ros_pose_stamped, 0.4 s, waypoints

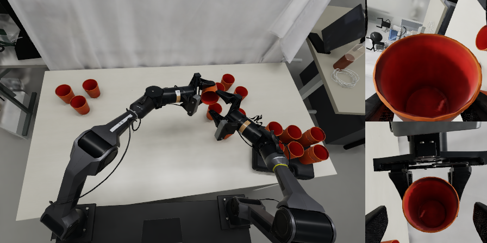R 352 -211 274, 80 55 -23, 32 -9 94, 87. L 420 -198 254, 25 -95 -16, -30 8 -95, 60. Camera -1 2 865, 43 -13 -90, -7 -99 11
right_pose: {position: {x: 0.3518, y: -0.2112, z: 0.2740}, orientation: {x: 0.451, y: 0.640, z: 0.583, w: 0.217}}
right_gripper: {position: 0.0875}
left_pose: {position: {x: 0.4199, y: -0.1980, z: 0.2539}, orientation: {x: 0.199, y: -0.734, z: 0.649, w: 0.003}}
left_gripper: {position: 0.0601}

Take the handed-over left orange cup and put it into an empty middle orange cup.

right_pose: {position: {x: 0.3820, y: -0.1928, z: 0.2661}, orientation: {x: 0.452, y: 0.642, z: 0.579, w: 0.221}}
right_gripper: {position: 0.0879}
left_pose: {position: {x: 0.4201, y: -0.1975, z: 0.2537}, orientation: {x: 0.198, y: -0.734, z: 0.650, w: 0.002}}
left_gripper: {position: 0.0195}
